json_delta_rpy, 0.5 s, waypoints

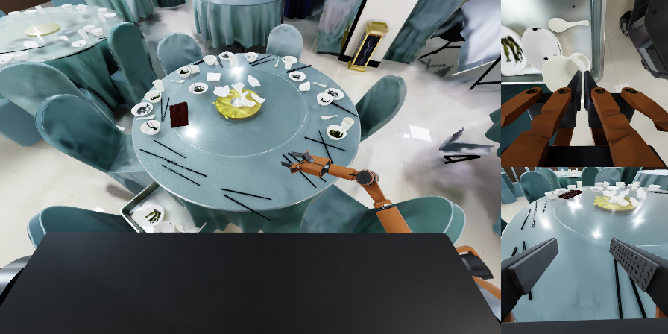R 530 -180 163, 59 65 -48, 73 -68 -3, 71. L 167 437 -150, 11 12 -99, -66 -73 -17, 3. Base. Camera 58 -1 823, 54 -1 -84, 0 -100 1

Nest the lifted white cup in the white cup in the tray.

{"right": {"position": {"x": -9.1, "y": -63.4, "z": 14.9}, "rotation": {"roll": -2.2, "pitch": -1.7, "yaw": -1.7}, "grip": 1.00}, "left": {"position": {"x": 0.3, "y": -0.1, "z": 0.0}, "grip": 0.00}, "base": {"forward": 0.0, "left": 0.0, "turn_left": -0.4}}
